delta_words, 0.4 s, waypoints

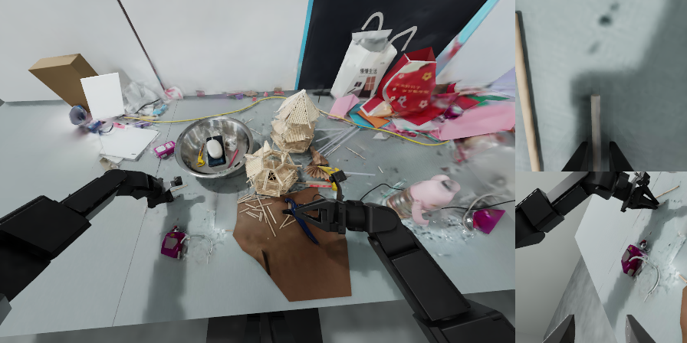R 103 404 112, -98 17 11, 20 88 44, 30. L -367 637 232, 13 99 6, 42 0 -91, 12. Base. Camera 650, -1 87 49, 100 1 0

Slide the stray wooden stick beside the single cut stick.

R right 0 tipaway 0 open 1 L left 16 up 47 away 7 ccw 2 tipleft 1 open 3 B500500500
